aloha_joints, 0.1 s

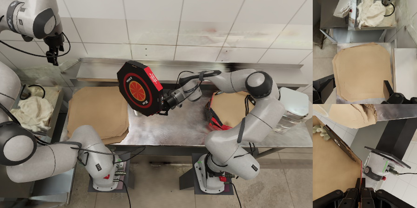R joints -42 59 57 -132 32 126 14, 302 48 237, -57 81 -16, -69 -58 -43, 4. L joints -55 -41 47 -111 44 79 -97, 410 509 619, 1 26 -97, 100 -3 0, 88. Camera -179 39 1284, 47 -1 -88, 2 -100 2
[-0.953, -0.722, 0.818, -1.932, 0.770, 1.375, -1.696, 0.99, -0.740, 1.021, 0.986, -2.300, 0.560, 2.193, 0.242, 0.04]

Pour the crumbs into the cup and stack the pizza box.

[-0.953, -0.722, 0.818, -1.932, 0.770, 1.375, -1.696, 1.00, -0.714, 1.099, 0.949, -2.211, 0.564, 2.097, 0.275, 0.00]
